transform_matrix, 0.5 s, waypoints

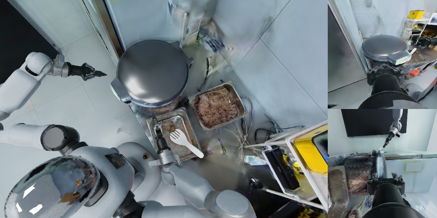R 338 47 326, 48 88 -1, 6 -2 100, 70. L 329 396 328, 65 -50 -57, -61 -79 0, 0. Camera 223 -134 1219, 20 18 -96, 68 -73 0
right matrix: -0.875 0.057 0.481 0.338 0.481 -0.015 0.877 0.047 0.057 0.998 -0.014 0.326; gripper: 0.070
left matrix: 0.451 -0.614 0.648 0.329 -0.350 -0.789 -0.505 0.396 0.821 0.001 -0.571 0.328; gripper: 0.000

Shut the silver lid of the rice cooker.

right matrix: -0.876 0.060 0.479 0.332 0.480 -0.012 0.877 0.042 0.059 0.998 -0.018 0.326; gripper: 0.071
left matrix: 0.452 -0.615 0.646 0.329 -0.350 -0.788 -0.506 0.396 0.821 0.002 -0.571 0.327
